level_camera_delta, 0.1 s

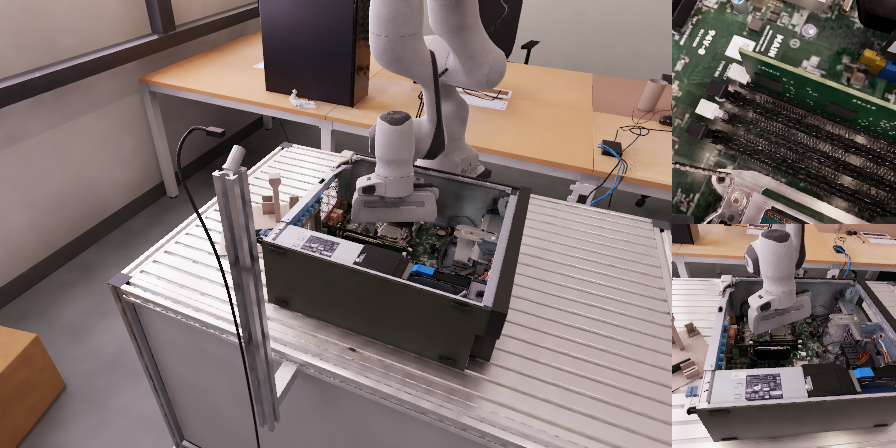R 139 657 870, 4 98 -18, -100 5 4, 76. Camera 702, 0 59 81, 100 0 0

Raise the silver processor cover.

R506502503501500500502
